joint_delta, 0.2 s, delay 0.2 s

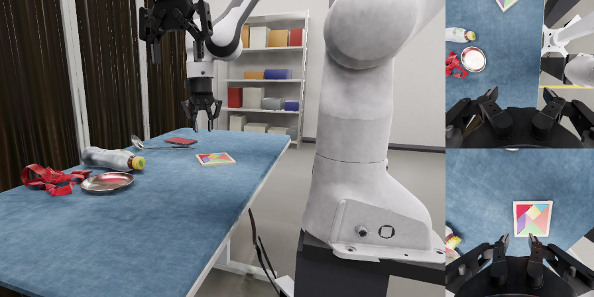R joints -9 4 27 -145 8 146 23, 424 -91 121, -7 9 -99, -83 -56 1, 38. L joints -1 -40 1 -153 -1 112 46, 326 246 315, -2 -2 -100, -100 1 2, 85. Camera 41 762 284, 33 -91 -25, -94 -34 0

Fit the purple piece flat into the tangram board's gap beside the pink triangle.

R498483502487519498478501
